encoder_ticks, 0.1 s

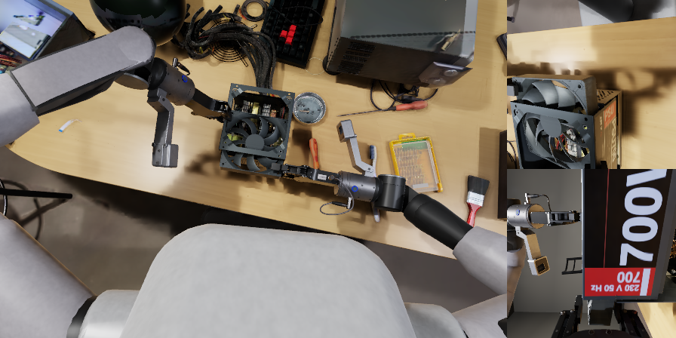R joints 8 57 -59 -97 109 29 40, 263 -21 103, 14 99 0, 0 0 -100, 37. L joints -96 52 118 -100 26 -44 -27, 372 105 120, -2 -49 -87, 10 87 -49, 12. Camera 120 25 834, 19 1 -98, 5 -100 0
2144,2696,1382,940,3287,2382,2499,37,950,2642,3387,910,2343,1548,1736,12

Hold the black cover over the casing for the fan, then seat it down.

2126,2706,1376,922,3281,2366,2500,38,950,2642,3387,910,2343,1548,1736,0
